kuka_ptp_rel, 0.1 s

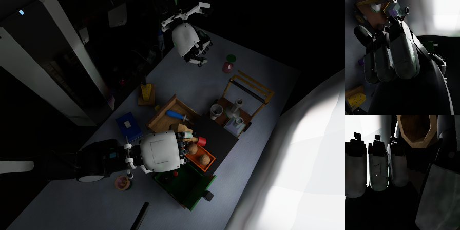R joints -24 -69 71 -9 30 -34, 486 28 197, -26 85 -46, -78 -46 -42, 52, tips 39 106 69, 39 30 76, 23 74 8, 39 72 -5, 53 72 -17. L joints 80 -20 31 -15 -57 114, 350 352 178, 22 25 -94, 77 -64 0, 44, tips 29 -107 73, 30 -37 76, 20 -74 9, 32 -73 -5, 47 -73 -20. Camera 578 -108 717, -26 32 -91, 77 63 0

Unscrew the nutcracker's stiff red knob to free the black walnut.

R: PTP_REL {A1 1.66, A2 -0.08, A3 -0.88, A4 -3.61, A5 -3.09, A6 -0.15}
R: GRIP(6.4)
L: GRIP(50.4)
